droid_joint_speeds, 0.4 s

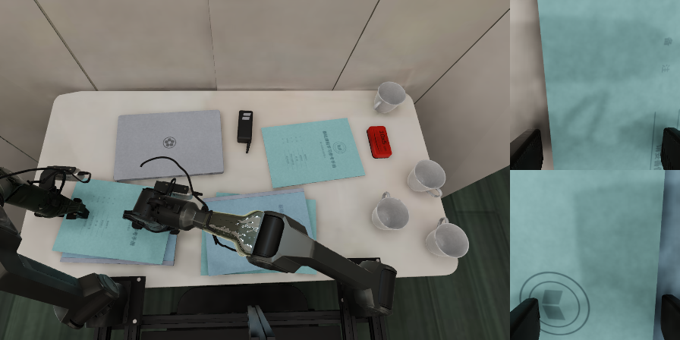R joints 72 149 -129 -3 68 81, 185 210 27, 5 16 -99, -15 -98 -17, 66. L joints 39 108 -52 -12 47 57, 223 447 25, -1 -19 -98, -14 -97 19, 68. Camera -8 1 864, 38 -6 -92, -4 -100 5

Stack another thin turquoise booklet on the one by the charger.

[0.00, 0.00, 0.00, 0.00, 0.00, 0.00, 0.33, -0.03, -0.03, 0.06, -0.01, -0.03, -0.01, 0.32]
